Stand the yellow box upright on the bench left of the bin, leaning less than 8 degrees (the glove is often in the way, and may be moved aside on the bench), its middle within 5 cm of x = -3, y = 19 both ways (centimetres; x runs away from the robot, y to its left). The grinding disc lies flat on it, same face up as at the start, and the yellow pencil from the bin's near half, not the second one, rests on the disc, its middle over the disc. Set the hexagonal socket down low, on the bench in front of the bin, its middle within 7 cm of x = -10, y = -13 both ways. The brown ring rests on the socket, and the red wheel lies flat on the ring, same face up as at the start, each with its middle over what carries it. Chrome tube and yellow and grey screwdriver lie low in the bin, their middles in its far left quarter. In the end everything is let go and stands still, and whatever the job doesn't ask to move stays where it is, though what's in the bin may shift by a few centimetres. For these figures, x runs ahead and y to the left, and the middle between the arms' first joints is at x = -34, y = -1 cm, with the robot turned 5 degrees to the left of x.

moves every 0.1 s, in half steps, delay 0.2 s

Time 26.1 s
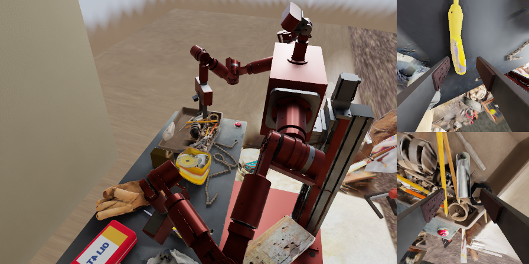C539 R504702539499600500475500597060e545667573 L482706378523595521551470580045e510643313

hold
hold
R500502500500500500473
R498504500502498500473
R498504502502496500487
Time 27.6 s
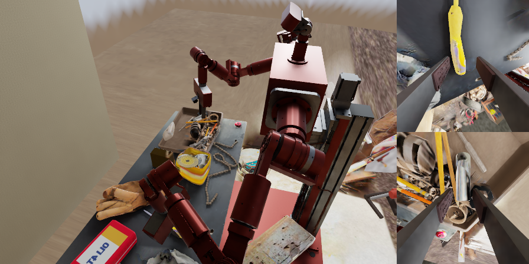C539 R504704539500600501472499596034e545668571 L482706378522595521551470580045e510643313

R500506500
hold
R500504502
R500504502e507510486
R500506500e507510484
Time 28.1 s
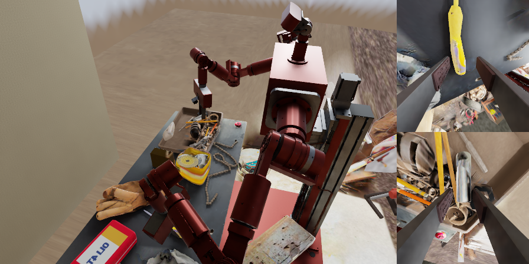C539 R504705539500600501471499596034e546669570 L482706378522595521551470580045e510643313

R502506498
R500504500
R500506500
R500506500
hold
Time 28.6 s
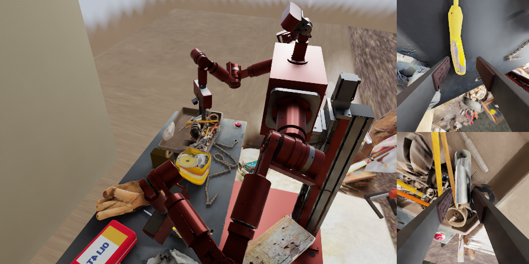C539 R504706539500600501471499596034e547670569 L482706378522595521551470580045e510643313

R500504500
R500506500
R500506500
R502504500
R502504500e507508488
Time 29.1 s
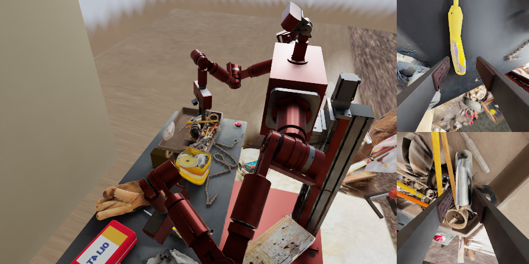C539 R504707539500600501471499596034e547671568 L482706378522595521551470580045e510643313

R500506500e507508486
R500500500
R500500500
R500500500
R500498500
